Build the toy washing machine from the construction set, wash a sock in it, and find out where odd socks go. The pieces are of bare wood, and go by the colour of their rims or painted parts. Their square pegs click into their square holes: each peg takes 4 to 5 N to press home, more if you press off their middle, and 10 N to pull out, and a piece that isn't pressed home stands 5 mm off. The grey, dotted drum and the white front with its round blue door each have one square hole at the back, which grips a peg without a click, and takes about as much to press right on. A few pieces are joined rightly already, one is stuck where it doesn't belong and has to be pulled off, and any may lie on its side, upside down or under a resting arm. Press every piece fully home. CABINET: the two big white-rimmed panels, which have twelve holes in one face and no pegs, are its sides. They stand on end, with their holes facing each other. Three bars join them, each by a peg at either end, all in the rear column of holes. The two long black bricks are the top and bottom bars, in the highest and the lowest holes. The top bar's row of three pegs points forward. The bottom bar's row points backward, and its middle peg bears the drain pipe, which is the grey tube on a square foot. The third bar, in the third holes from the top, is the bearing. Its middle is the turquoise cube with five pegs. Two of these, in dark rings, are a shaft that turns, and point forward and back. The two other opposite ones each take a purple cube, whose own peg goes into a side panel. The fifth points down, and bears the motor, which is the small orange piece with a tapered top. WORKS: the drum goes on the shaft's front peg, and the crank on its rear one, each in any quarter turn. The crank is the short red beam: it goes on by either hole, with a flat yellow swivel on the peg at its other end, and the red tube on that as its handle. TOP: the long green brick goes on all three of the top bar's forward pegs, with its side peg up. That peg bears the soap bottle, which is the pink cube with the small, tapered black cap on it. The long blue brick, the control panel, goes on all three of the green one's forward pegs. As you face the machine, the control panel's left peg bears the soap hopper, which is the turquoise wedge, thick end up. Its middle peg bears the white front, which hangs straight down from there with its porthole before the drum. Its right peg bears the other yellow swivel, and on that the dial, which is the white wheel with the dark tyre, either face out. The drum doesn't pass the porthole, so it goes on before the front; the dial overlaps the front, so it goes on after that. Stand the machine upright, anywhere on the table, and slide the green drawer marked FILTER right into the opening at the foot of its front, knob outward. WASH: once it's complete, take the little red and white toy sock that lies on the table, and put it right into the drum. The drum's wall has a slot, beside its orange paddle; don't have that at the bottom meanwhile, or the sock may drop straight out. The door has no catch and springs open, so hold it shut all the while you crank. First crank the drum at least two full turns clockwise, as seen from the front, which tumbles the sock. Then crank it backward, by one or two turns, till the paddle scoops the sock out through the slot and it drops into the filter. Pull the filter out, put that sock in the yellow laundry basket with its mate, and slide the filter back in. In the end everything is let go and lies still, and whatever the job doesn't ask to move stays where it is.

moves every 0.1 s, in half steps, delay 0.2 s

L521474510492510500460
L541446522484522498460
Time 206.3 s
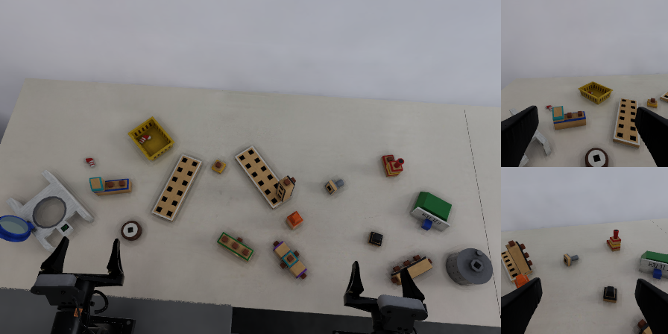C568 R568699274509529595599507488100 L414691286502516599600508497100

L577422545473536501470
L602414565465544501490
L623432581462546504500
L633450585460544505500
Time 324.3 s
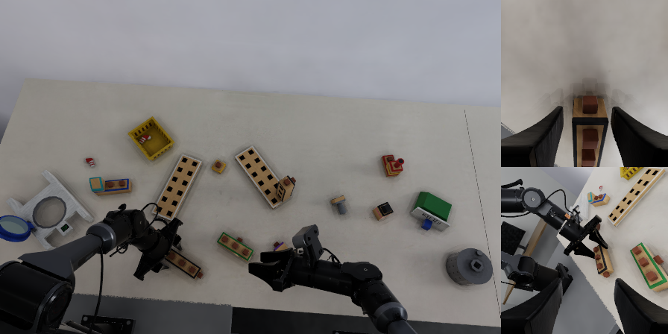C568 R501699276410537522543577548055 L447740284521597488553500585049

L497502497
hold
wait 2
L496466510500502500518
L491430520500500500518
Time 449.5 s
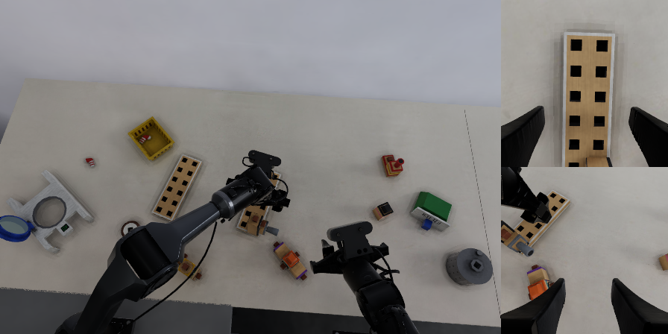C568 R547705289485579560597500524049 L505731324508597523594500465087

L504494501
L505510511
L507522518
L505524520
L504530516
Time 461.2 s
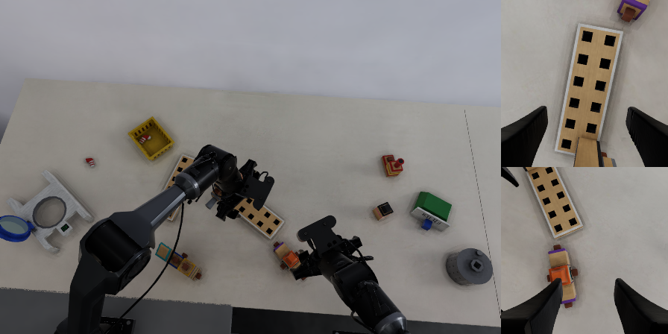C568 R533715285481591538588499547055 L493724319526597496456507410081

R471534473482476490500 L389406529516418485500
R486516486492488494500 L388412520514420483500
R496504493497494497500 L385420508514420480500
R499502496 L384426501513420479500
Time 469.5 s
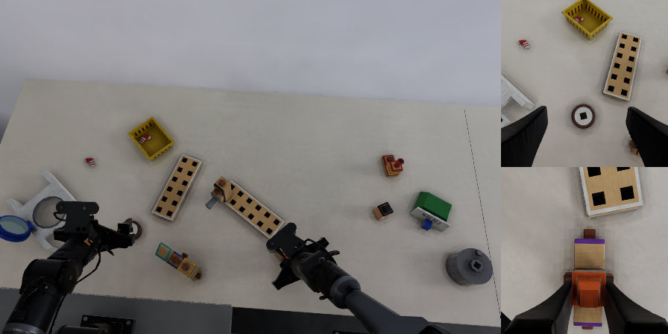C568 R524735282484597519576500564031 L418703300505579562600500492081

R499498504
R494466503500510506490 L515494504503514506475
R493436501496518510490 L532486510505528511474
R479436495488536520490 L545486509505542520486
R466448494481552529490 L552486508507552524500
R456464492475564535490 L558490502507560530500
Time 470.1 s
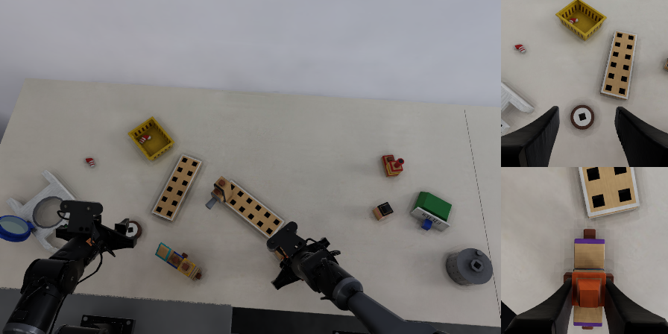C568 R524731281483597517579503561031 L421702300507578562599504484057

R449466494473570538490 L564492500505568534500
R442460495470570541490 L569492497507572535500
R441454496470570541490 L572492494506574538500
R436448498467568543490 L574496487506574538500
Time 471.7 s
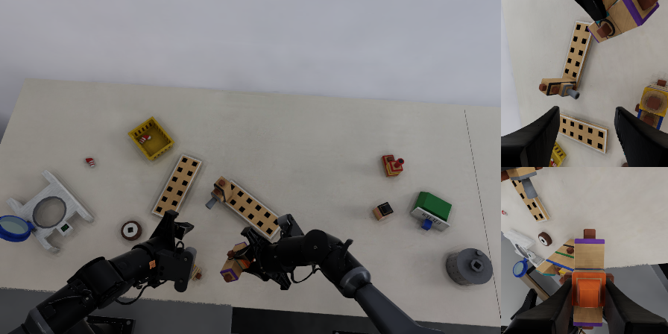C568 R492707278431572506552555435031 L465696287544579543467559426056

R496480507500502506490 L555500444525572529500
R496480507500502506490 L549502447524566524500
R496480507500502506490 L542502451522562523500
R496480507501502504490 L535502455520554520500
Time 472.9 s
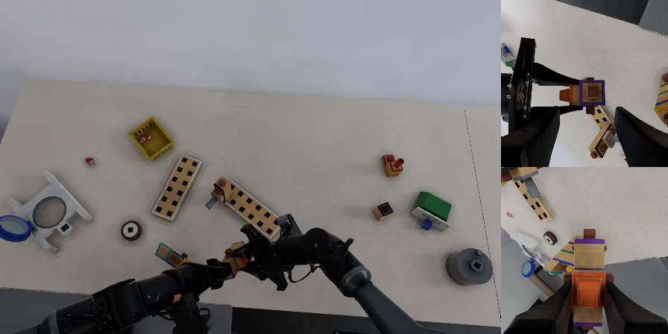C568 R491705278429570506548555432031 L481694270553580528419557490056

R496482507 L499508499
R497486506 L499508499
R500490503 L499508499
R500492500 L499506499
R500494500 L499504499
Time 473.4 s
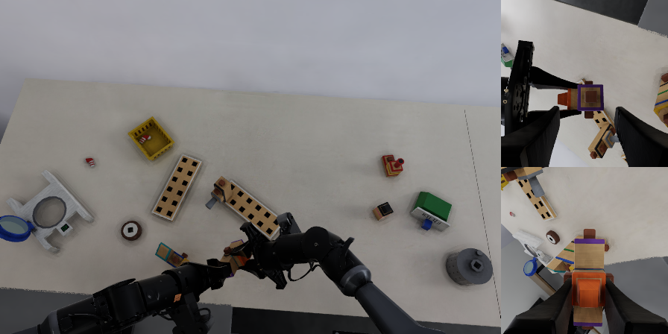C568 R491704279429570507548555432031 L481694270552581528418556490056

R499494501 L500504500
R499494501 L500504500
R500494500 L501504499
R500494500 L500504497
R500494500 L499506499
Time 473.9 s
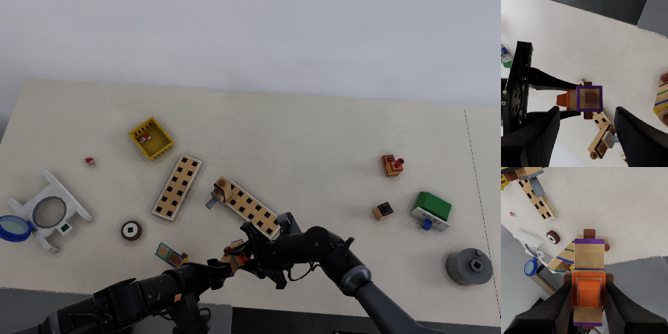C568 R491704279428570507548555432031 L481694270552581528418556490056

R500494500 L499506499
R500494500 L499506499
R500494500 L499504499
R500494500 L499506499
L499506499
L499504499
L499504499
L499504499
L499506499
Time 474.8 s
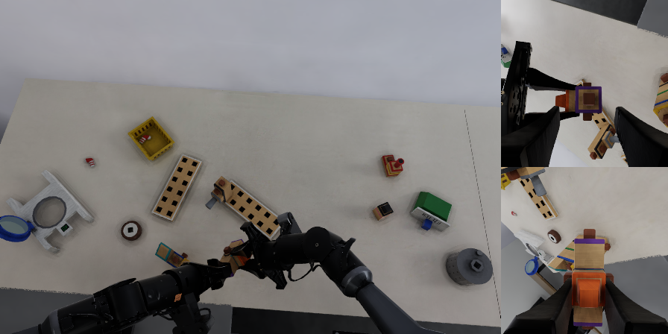C568 R491703279428569507547556432031 L481694270552581528418556490056

L506516506496498501500
L511526511494496500500
L511522511
L513522510
L511524509
L511524506
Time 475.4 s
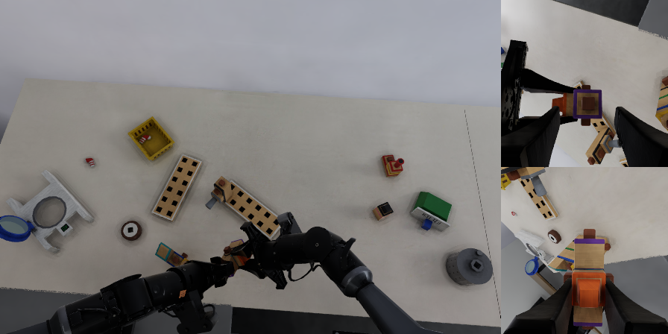C568 R491703279428569507547556432031 L483697271551582527418556488056

L510522507
L510520507
L510520507
L508518506
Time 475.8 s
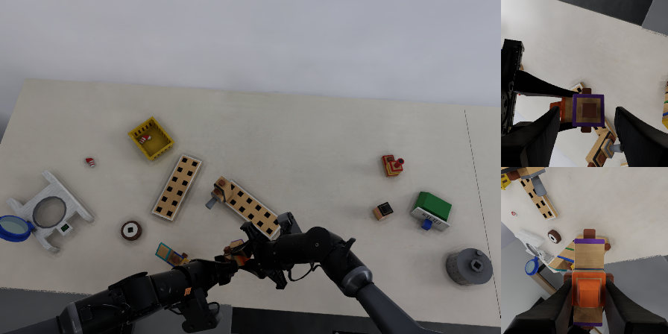C568 R491703279428569507547556432031 L485700272551582526418556488056

L507518504
L506516503
L503514503
L501510501
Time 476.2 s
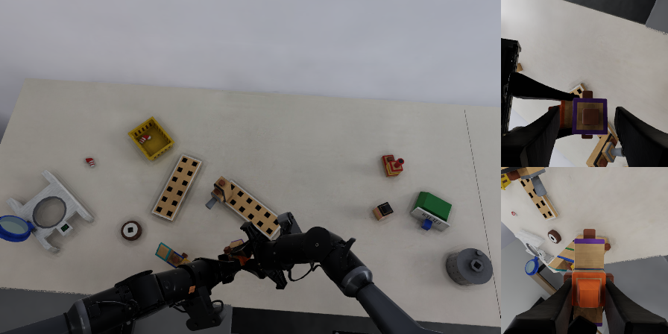C568 R491703279428569507547556432031 L486702273551582526418556488056

L501508501500500500460
L499506501500500500460
L499506501500500500460
L500506500500500500470
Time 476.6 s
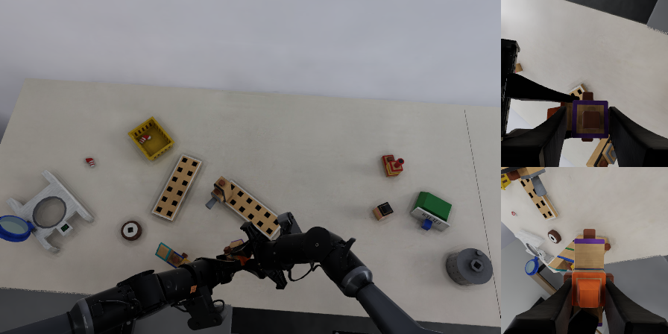C568 R491703279428569507547556432031 L486702273551582526418556488036

L500506500500500500470
L500506500500500500470
L500506500
L500506500
L500504500
L500504500
L500504500
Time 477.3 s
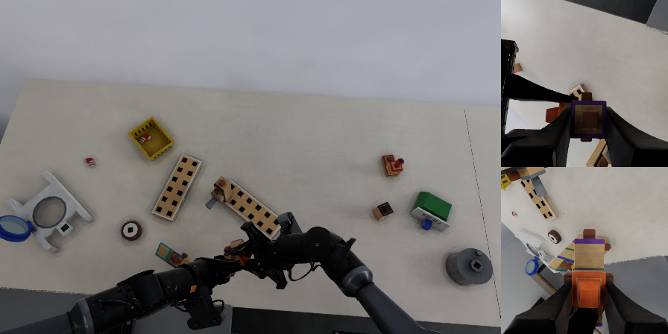C568 R491703279428569507547556432031 L486703273552581526418556488031

L500504500
L500504500
L499504501
L500504500
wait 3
R500500500500500500515 L499504501
R500500500500502500515
R499500501500502500512
L501496501
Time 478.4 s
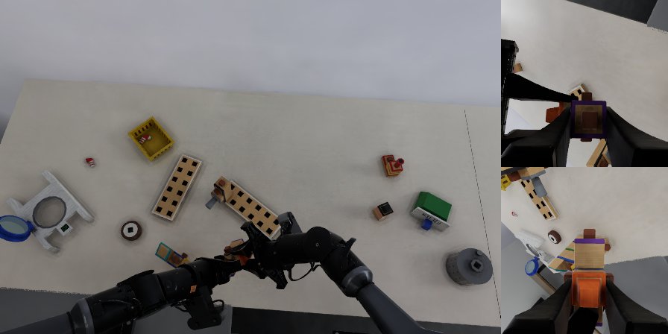C568 R491703279428569507547556432037 L486703273551582526418556488031

R503504503 L504492501
R504504501 L504492501
R504504501 L504492501
R501504501 L503492503
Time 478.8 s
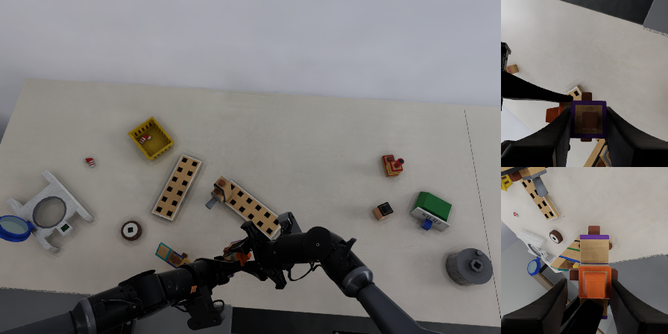C568 R491703279428569508546556431044 L486704273551582526417555488031

R501504501 L503492503
R504504501 L504492501
R504504501 L503492500
R503504503 L503492500
R503506500 L503492503
R503504500 L503492503
R504504501 L503492503
R503504503 L503492500
R504504501 L503492500
R503504500 L503492503
R503506500 L503492503
R503504503 L501492501
R503504503 L503492500
R504504501 L504492501
R504504501 L503492500
R503504500 L503492503
R503504500 L503492503
R501506501 L503492503
R504506501 L503492500
R504504501 L503492500
R503504503 L503492500
R503504503 L503492503
R503504500 L503492503
R516492499 L503492503
R528480498 L503492500
R538472496 L503492500
R544470496 L501494501
R545470498 L501494501
R547474496 L501494501
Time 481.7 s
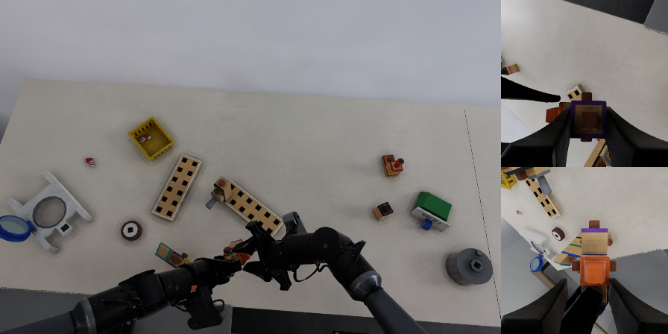C568 R494698278427568508545557431044 L486704273551582526417555488031

R534486498 L503494500
R521498499 L503494500
R513506499 L503494500
R511508500 L501494501
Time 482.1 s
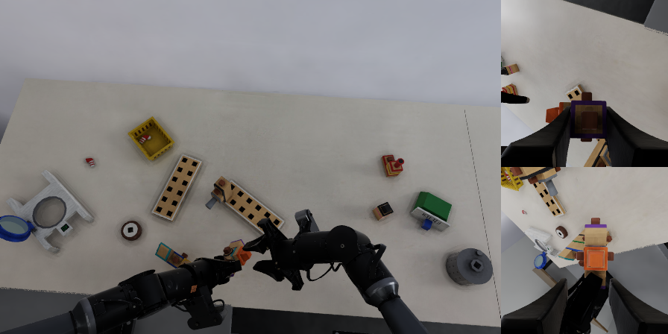C568 R499693278426567508545557431044 L486704273551582526417555488031

R510508502 L501494501
R510510502 L501494501
R510510502 L503494500
R510510502 L503494500
R510510502 L501494501
R511510503 L501494501
R508508503 L503494500
R506506500 L503494500
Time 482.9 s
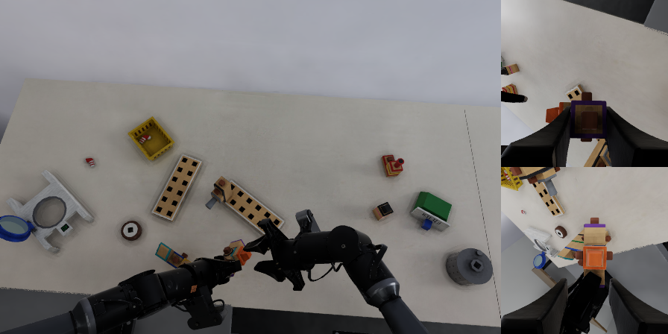C568 R499693278427568508545557431044 L486704273551582526417555488031

R503506500 L503494500
R503504500 L501494501
R503504500 L501494501
R503504500 L501494501
R503504500 L503494500
R503504500 L503494500
R503504500 L501494501
R503504500 L500494500
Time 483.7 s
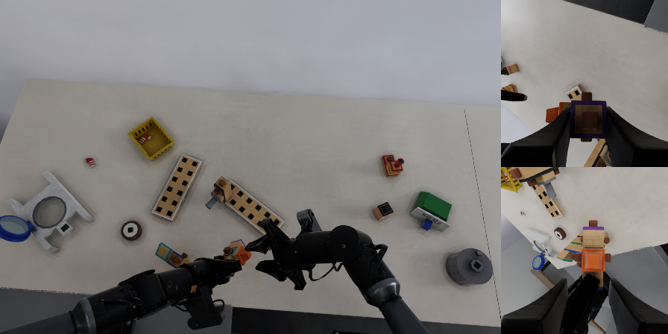C568 R500693278428569508546556431044 L486704273551582526417555488031

L500496500
L501496499
L500494500
L501494501
L501496501
R517508506511498492500 L500496500
R534514512524496485500 L500496500
R554526515536490474500 L501494501
R566536517542486465500 L500494500
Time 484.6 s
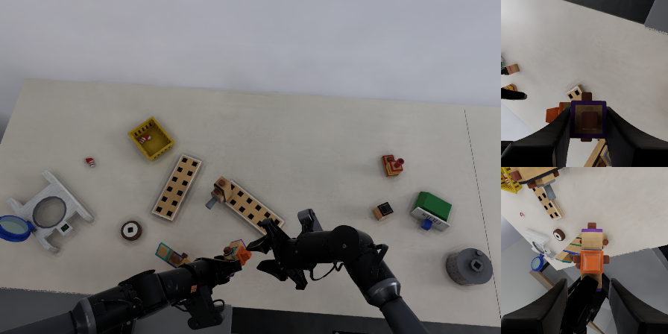C568 R501694278429570509548557433044 L486704273551582526417555488031

R580544520547482457500 L510490510493488493490
R590546521552478453500 L518484521486474488490
R597540525556472449500 L521486530479460487490
R600534528556468446500 L518494533475452488490
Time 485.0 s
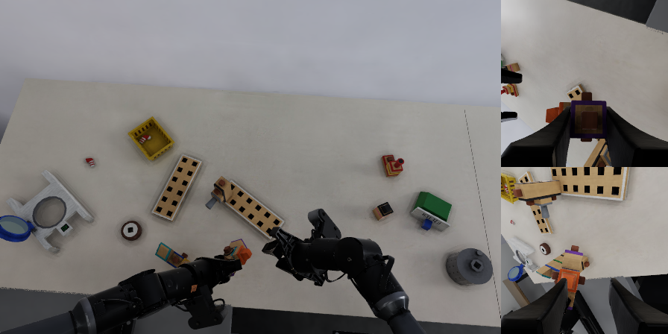C568 R512700280442579519564559450044 L487703274551582527419556485031

R599524530556466443500 L515500538469446488490
R596516530556464443500 L514504543466440488490
R587506530553464443500 L513504545463434485490
R580500531550462446500 L513504545462430484490
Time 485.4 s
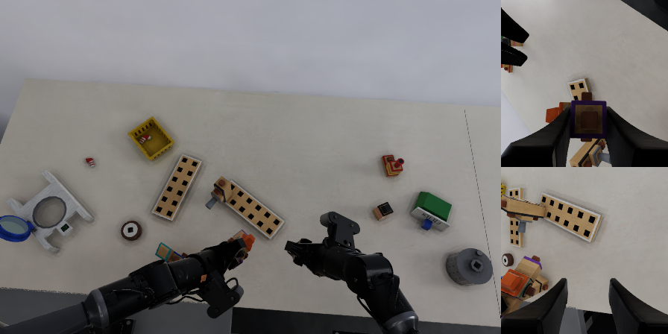C568 R528706283462586534586547479044 L491702280550581529431558457031

R567494529546464450500 L512506547463430482490
R558490525542466454500 L512506547465430484490
R546488522536470460500 L512508547466428483490
R538486519532472464500 L511508548466428483490
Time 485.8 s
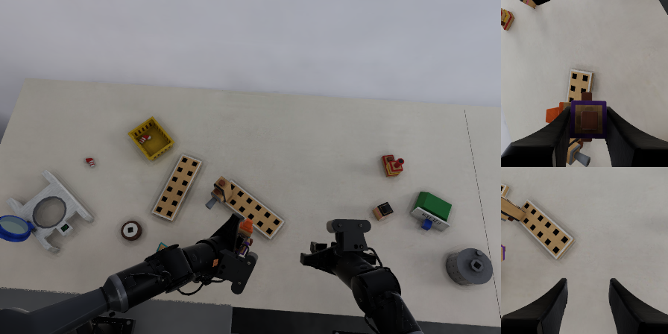C568 R541707287478584549597521507044 L494703287547583531460551424031

R522488514522482476500 L509510550468428481490
R510490510513490487500 L509510550468428481490
R501494507507494496500 L506512550469428480490
R497496506506496500500 L506514550471426478490
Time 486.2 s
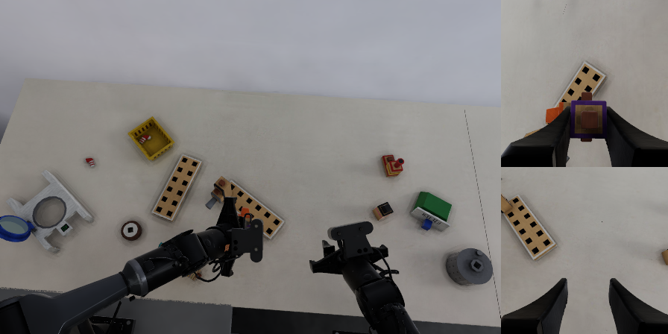C568 R547705289486580558598502521044 L497704295542584534500538407031

R497496506506498500500 L505516551472426480490
R497496506 L505516551472426480490
R494496506 L502514548475430480490
R494494506 L502512545478434480490
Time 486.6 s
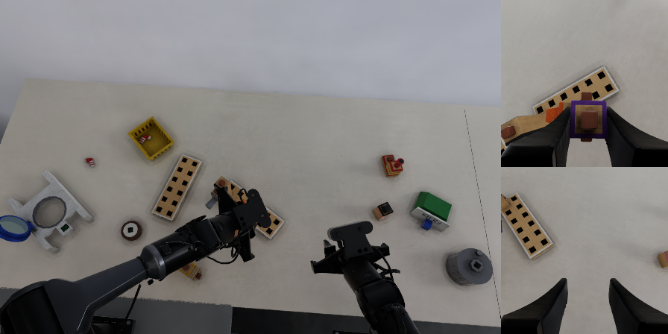C568 R547705289486580558597500523044 L499707303537585537542520412031

R496496504 L499528537482446484490
R496496504 L500544531485456487490
R494496506 L498534518492474491490
R494496506 L500516511497488494490
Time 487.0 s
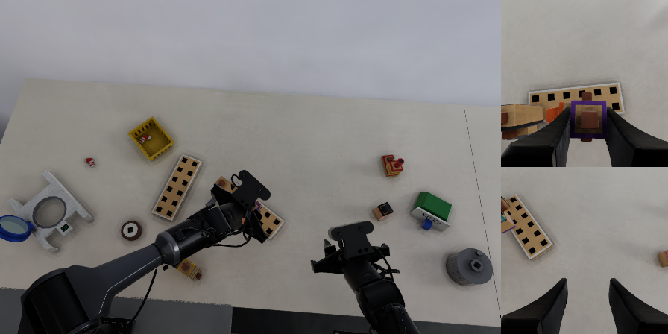C568 R547705289487580559598500522044 L500711310533586539572504431031

R494496506 L500500506
R494496506
R494494506
R494496506
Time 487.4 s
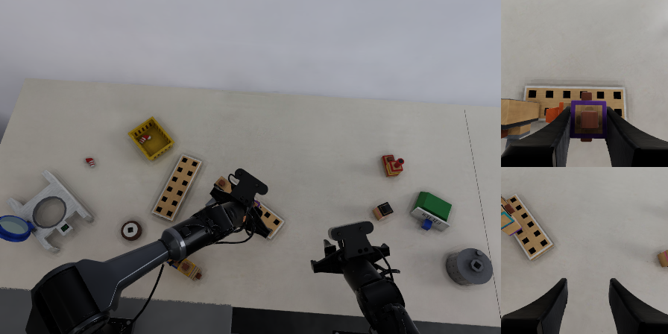C568 R547705289487580559598500522044 L500714311532586539578500437031

R496496504
R497498503
R497498503
R496498501
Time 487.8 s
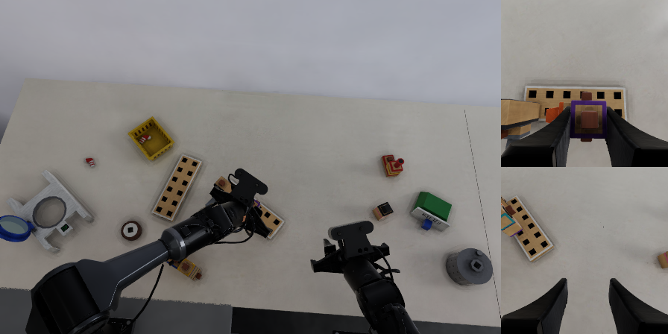C568 R547705289486579559598500522044 L500714311532586540578500437031

R496498501
R497498503
R497498503
R497496503
R496496501
R497498503
R497498503
R497496503
R496496501
R496498501
R496498501
R497498503
R497498503
R497496503
R496496501
R496498501 L501504499500500506490
R497498503 L501508496500500511490
R497496503 L504512496498500516490
R497496503 L507516496497500517490
R496496501 L509520494497500514490
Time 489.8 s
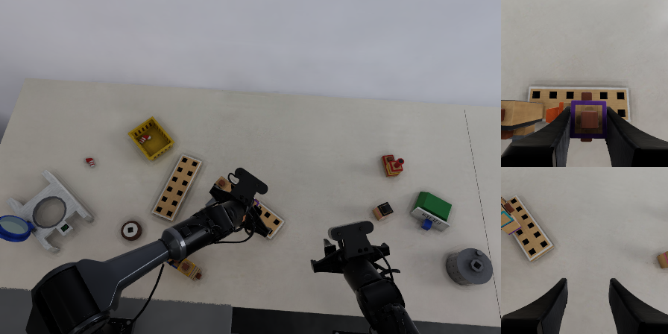C568 R547705289486579559598500522044 L499714312530586541577503437031

R496498501 L504520496496498513490
R497498503 L503520494496498507490
R497498503 L501520496497500506490
R497496503 L501520496
